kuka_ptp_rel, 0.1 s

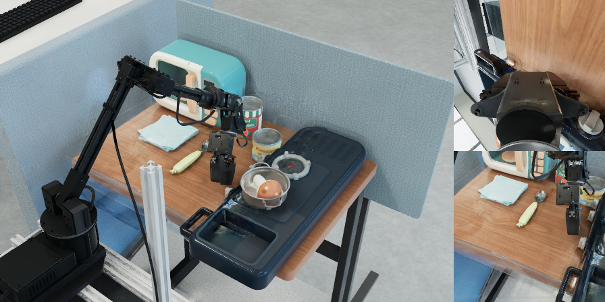R joints -8 39 -8 -21 95 -103, 310 -104 46, -63 -32 -71, 74 5 -67, 44. Camera -431 -683 841, 63 48 -61, 61 -79 1

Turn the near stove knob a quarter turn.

PTP_REL {A1 -0.02, A2 -0.02, A3 0.13, A4 0.00, A5 -0.15, A6 0.03}
GRIP(45.3)
